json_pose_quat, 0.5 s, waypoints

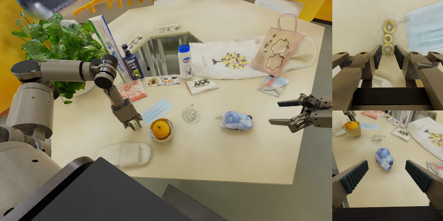R 592 -89 162, 10 74 -67, 99 -14 0, 74. L 377 421 21, 0 0 -100, 84 -55 0, 27. Base. Head 32 59. Camera 210 29 624, 42 41 -81, 50 -85 -17
{"right": {"position": [0.592, -0.089, 0.162], "rotation": [0.267, -0.689, -0.599, -0.307], "gripper": 0.074}, "left": {"position": [0.377, 0.421, 0.021], "rotation": [0.001, 0.879, 0.476, -0.002], "gripper": 0.027}, "base": [0.000, 0.000, 0.000], "head": [0.553, 1.021]}

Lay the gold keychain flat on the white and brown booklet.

{"right": {"rotation": [0.267, -0.689, -0.599, -0.308], "gripper": 0.076}, "left": {"position": [0.378, 0.420, 0.062], "rotation": [0.002, 0.879, 0.477, 0.000], "gripper": 0.022}}
